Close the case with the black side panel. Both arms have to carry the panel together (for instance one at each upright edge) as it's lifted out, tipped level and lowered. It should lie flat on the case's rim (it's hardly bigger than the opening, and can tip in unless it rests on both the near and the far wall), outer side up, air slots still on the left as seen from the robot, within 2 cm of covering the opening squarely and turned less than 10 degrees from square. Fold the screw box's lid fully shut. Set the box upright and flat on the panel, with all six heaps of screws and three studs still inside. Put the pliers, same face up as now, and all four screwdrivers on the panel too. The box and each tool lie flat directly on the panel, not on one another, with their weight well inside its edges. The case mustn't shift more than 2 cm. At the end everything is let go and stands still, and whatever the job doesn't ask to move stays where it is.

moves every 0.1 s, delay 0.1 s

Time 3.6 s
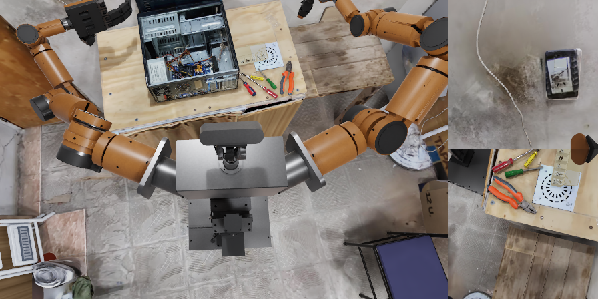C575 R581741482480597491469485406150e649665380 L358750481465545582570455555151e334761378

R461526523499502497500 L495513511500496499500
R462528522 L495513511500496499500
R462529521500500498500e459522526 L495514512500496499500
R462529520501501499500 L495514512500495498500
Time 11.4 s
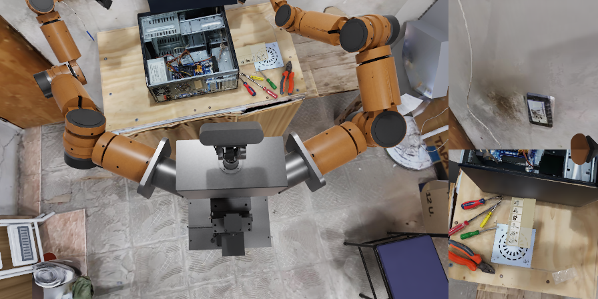C575 R524731491474597500463490408150e601673388 L381717492451559564551460576147e348739394

R498497486498500500500 L499500489494500499500
R498498486498500500500 L499501489495500499500
R498499486497499500500 L499501489495500499500
R498499487497500499500 L500501489494500499500
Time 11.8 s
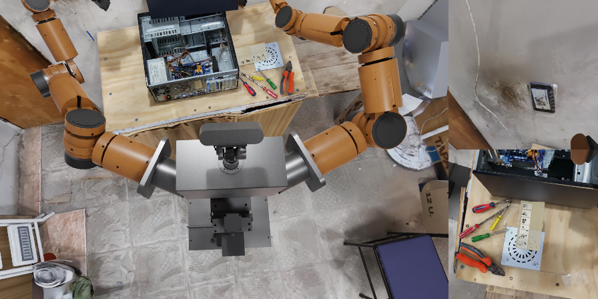C575 R524731485475597496462486408150e602669385 L381718487452566559550466579147e346737394

R498499487498500500500 L499502489494501499500
R497500486498499500500 L499502489495501499500
R498500486497500500500 L499502488494500499500
R497499487 L499502490495500500500
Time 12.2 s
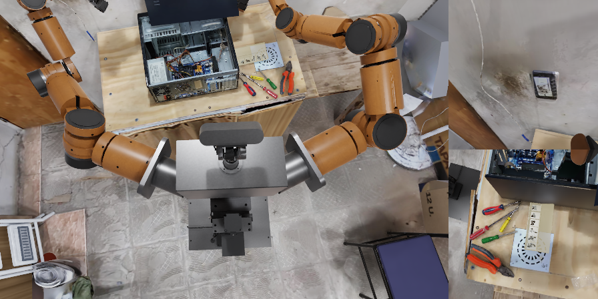C575 R524731479476597492462483409150e602666382 L381719482454572552550472582147e345734394

R497500488498500500500 L499502490495500500500
R498502487497500499500 L499504489494500499500
R497501486498499500500 L498504489494500499500
R497501486498499500500e504496498 L498504488494500499500
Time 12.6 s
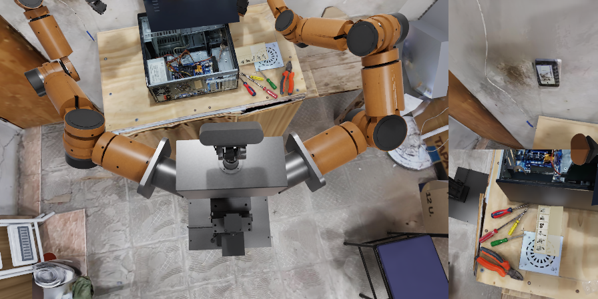C575 R523732474477597489462480410150e602664379 L380721477455577545550480584147e344732394

R498501488498500499500 L499503490495500499500
R497501488497500500500 L499503491495500499500
R497502487 L499504489494500499500
R496502486498500500500 L499505489494500499500
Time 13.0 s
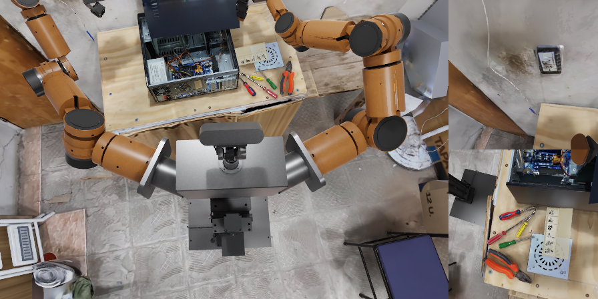C575 R523732468478596485462477410150e603662377 L380723472456582538549486586147e343731393

R497502486497500500500 L498505489494500499500
R497501489 L498504491495500499500
R497502489498499500500 L499504491495500499500
R496503487497499500500 L498506489494500499500
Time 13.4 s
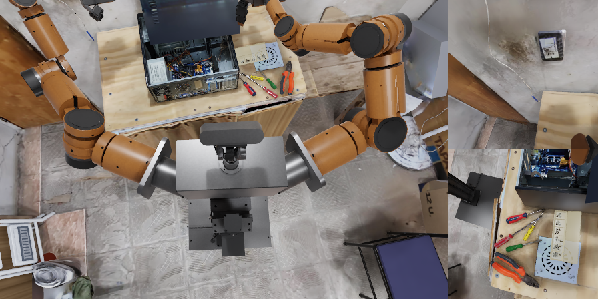C575 R522734462478596481462474411150e602661375 L379725467458586529549494587147e342730393

R496503487497500500500 L498506489494500499500
R496503486 L498506489494500499500
R497502489498500500500 L498505491495500499500
R497503490497500500500 L498505492495500499500
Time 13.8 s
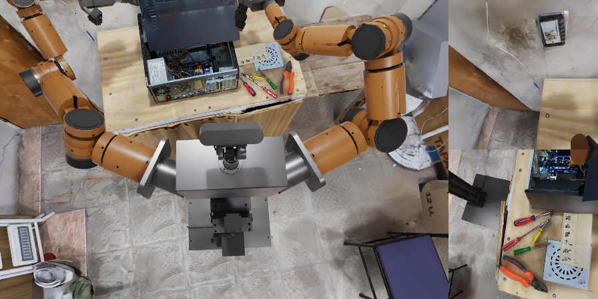C575 R522735458479595478462471412150e602660373 L379728462459589522549500587147e341730392

R495503488498500500500 L498507490494500499500
R495504487498499499500 L497507489494500499500
R496504487497499500500 L497507490494500499500
R496503490 L498506492495500499500
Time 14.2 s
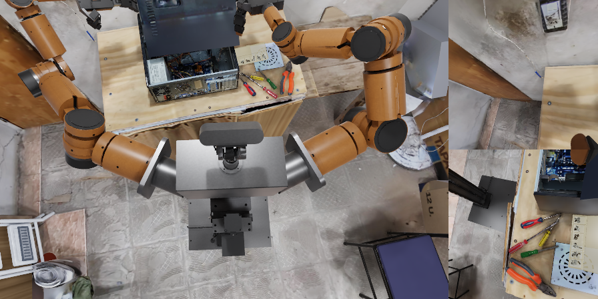C575 R521737453480595475461468413150e601659371 L378731458461591514549507587147e340730392

R496503490498500500500 L497506492495500499500
R495504488497500499500 L497507490494500499500
R495504488497500500500 L497507490494500499500
R495504488497500500500e501500502 L496508491493500499500
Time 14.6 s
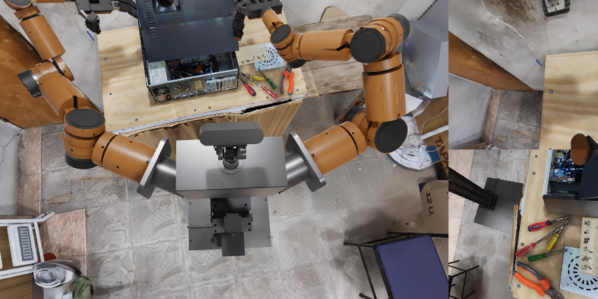C575 R520739448480594471461465415150e600658370 L377734454463593506549514586147e340730391

R495503491e501501502 L497506492495500499500
R494504491498499500500 L497506492495500499500
R495504489497499500500 L496508491494500499500
R494504489497500500500 L496508491494500498500
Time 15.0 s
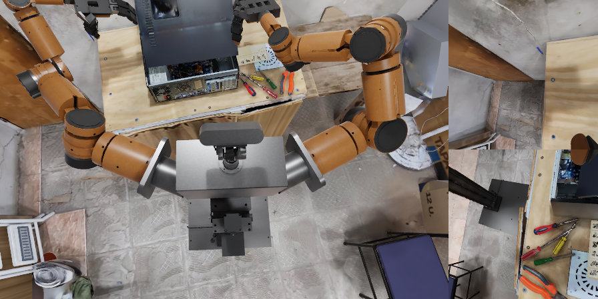C575 R518740444481593468461463416150e600659370 L375737450464593498550521584147e339730391

R494505489497500500500 L496509491493500498500
R495504491 L497506493495500499500
R495504492498500500500 L496506494495500500500
R494505490497500500500 L495509492494500499500
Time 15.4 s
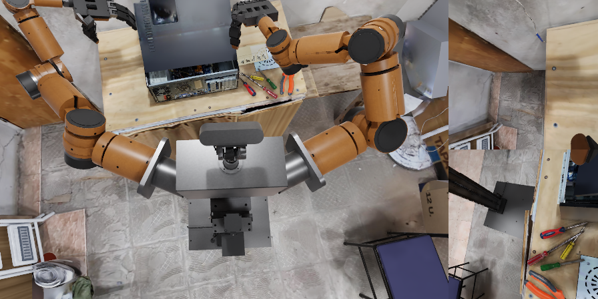C575 R516742440481592464461460417150e598659370 L373740446466594489550528582147e338731390

R493505490497500500500 L495509492494500499500
R493505490497499499500 L495509492493500499500
R494504492497499500500 L496507493495500499500
R494504494 L496507494496500499500
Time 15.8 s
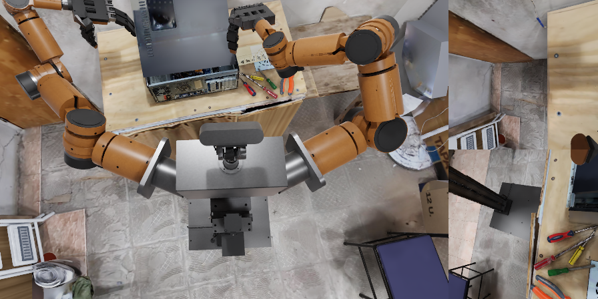C575 R514745436483590460460457419150e597659370 L371744442468593480551534579146e337732390

R494505494498500500500 L496508495495500499500
R495505494 L496508496495500499500
R495505495498500500500 L496507496496500499500
R496505495 L497506496497500499500
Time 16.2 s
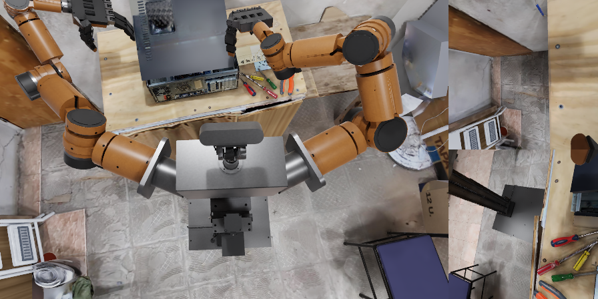C575 R513747434483589458460454420150e595660370 L370748440470592474551539576146e337733389

R496504496498500500500 L498506497497500500500
R496503496 L498505497497500500500e494499496
R496503496 L498504497e493499496
R497502497 L498504498498500500500
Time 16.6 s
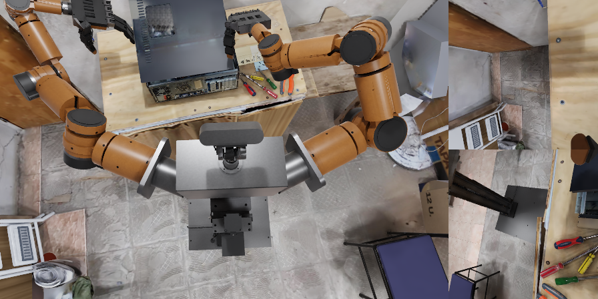C575 R512749432483588456460453422150e594661371 L369750439470591470552542575146e335733388

R497502498499500500500 L498503499
R497503499 L498503500499500499500
R497503499499499500500 L499504500
R498503499 L499503499498500500500
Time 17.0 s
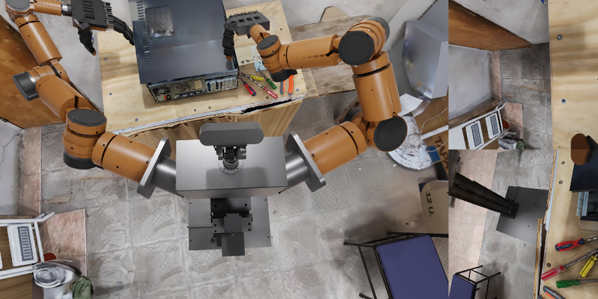C575 R511750432483588455460452422150e593662371 L368752438471590469552543574146e335733388

R497502498 L499503499
R498502498499500500500 L500502499
R498502499 L499502499
R498501499 L499502500499500499500
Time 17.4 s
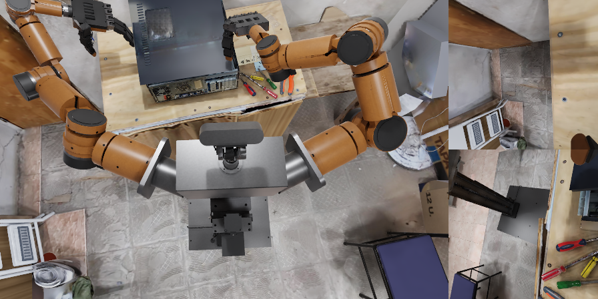C575 R510751431484587454460451422150e592663371 L367753438470590467552544573146e335733388

R498501499 L499502500
R498502499 L500501500e495497497
R498502499 L500502499499500500500e495497496
R498501498499500500500 L498502499
